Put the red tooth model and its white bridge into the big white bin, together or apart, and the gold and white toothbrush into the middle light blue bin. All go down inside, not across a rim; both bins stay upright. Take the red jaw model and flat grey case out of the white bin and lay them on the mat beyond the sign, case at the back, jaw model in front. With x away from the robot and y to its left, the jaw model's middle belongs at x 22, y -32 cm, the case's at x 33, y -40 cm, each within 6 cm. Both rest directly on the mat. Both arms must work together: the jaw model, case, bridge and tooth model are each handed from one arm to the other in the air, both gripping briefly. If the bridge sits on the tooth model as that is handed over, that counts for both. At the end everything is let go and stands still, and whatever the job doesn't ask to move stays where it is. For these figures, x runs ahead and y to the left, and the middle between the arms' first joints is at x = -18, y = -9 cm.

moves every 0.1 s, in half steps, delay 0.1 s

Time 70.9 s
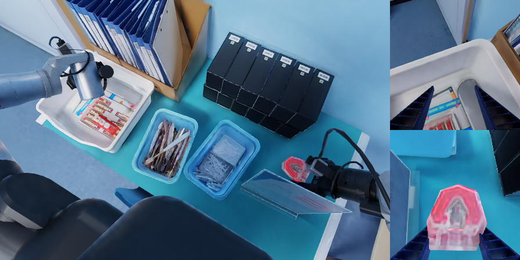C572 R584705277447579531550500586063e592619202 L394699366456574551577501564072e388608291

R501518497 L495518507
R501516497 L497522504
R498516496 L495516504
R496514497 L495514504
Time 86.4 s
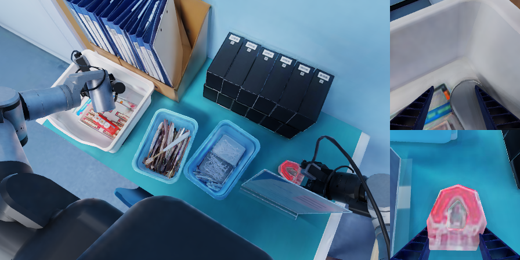C572 R585715276447579531551500586063e589625207 L397716367457572554582507557072e394622291

L499506503
L499506503
L501504502
L500500500
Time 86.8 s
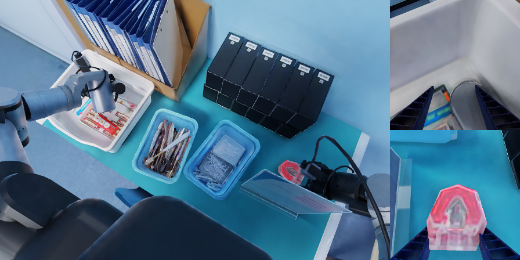C572 R585715276447579531551500586063e589625207 L397716368456572554582507557072e395622291

hold
hold
hold
R500500500500500500518 L501500497
R500500500500500500518 L504500494
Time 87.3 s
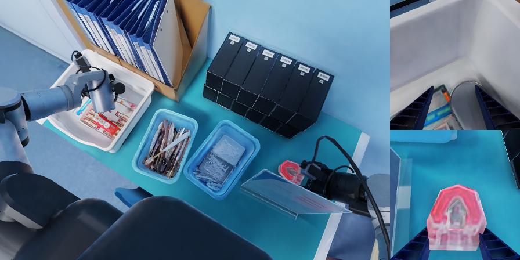C572 R585715276447579531551500586064e589625207 L397716367457572554582506557072e395622291

R500500500500500500515 L499500489
L493500486499500503500
R502488499 L490500485
R505476497 L493500486
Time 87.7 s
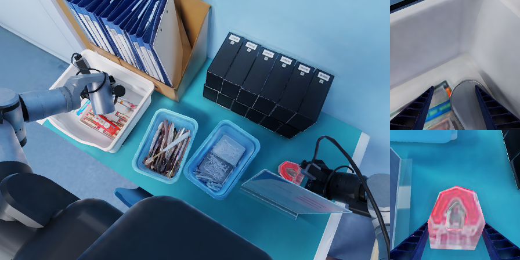C572 R585715276447579531551500586080e589624206 L397716365457572554582507557072e394622291

R505478497 L492500488
R502478499 L498502492496496497500
R504474498 L504502494493492495500
R506470499 L507502496493490495500
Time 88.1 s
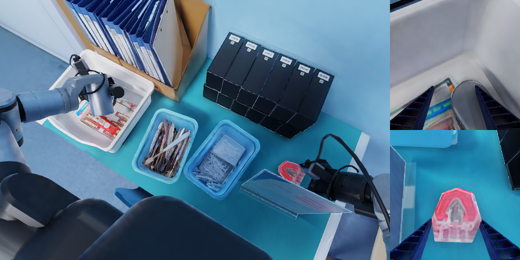C572 R586711275447579531551501586080e591622204 L397716363457573552581507558072e393621290

R504470500 L508500498495490494500
R503480501 L507500501496492495500
R504482500 L507500501495492494500
R504480500 L510500497494490492500
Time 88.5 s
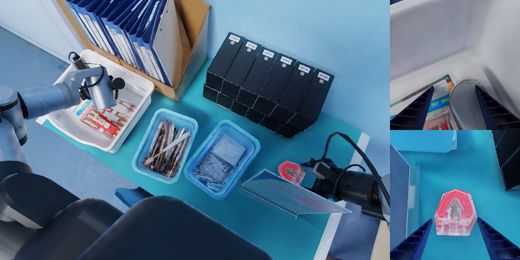C572 R586706275447579531551500586080e592619202 L398717363456577546577506563072e394621292

R507478501 L510500497495492494500
R505480502 L509500500495492494500
R505482502 L509500500495492494500
R504484500 L509500500496492495500
